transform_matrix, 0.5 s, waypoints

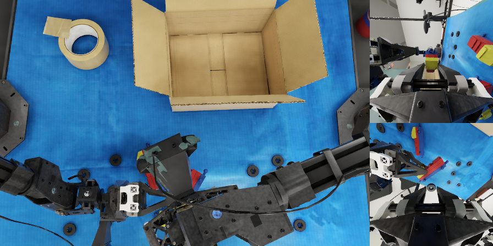R -196 -20 204, 0 -6 -100, 42 -91 5, 27. L -169 17 148, 1 -100 0, -2 0 -100, 31. Camera -162 14 789, 21 -2 -98, 2 -100 2
right matrix: 0.910 0.415 0.002 -0.196 0.415 -0.908 -0.056 -0.020 -0.022 0.052 -0.998 0.204; gripper: 0.027
left matrix: -1.000 -0.016 0.012 -0.169 -0.012 -0.001 -1.000 0.017 0.016 -1.000 0.001 0.148; gripper: 0.031

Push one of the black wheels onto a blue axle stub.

right matrix: 0.909 0.417 -0.015 -0.197 0.417 -0.909 -0.021 0.003 -0.022 0.013 -1.000 0.203; gripper: 0.016
left matrix: -1.000 -0.015 0.012 -0.169 -0.012 -0.001 -1.000 0.017 0.015 -1.000 0.001 0.148; gripper: 0.017
